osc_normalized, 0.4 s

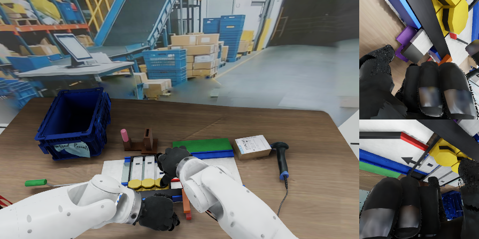R 408 31 90, -11 50 -86, -99 -7 9, 40, tips -21 -116 193, -16 -172 193, -19 -128 102, 4 -122 105, 16 -120 95. L 312 37 28, 24 2 -97, 6 -100 0, 41, tips -25 107 195, -25 165 199, -21 118 118, -1 113 120, 10 115 110. Camera 85 -14 684, 70 -1 -71, -2 -100 -1

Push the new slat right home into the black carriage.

[0.114, -0.605, 0.201, -0.053, -0.014, -0.557, -0.47, -0.084, 0.064, 0.009, -0.074, -0.085, 0.012, 0.000, 0.000, 0.000, 0.000, 0.000, 0.000, 0.000, 0.000, 0.000, -0.156, -0.027, -0.006, -0.017, 0.283, 0.000, 0.43, 0.024, 0.024, -0.005, 0.016, -0.023, -0.007, 0.000, 0.000, 0.000, 0.000, 0.000, 0.000, 0.000, 0.000, 0.000]
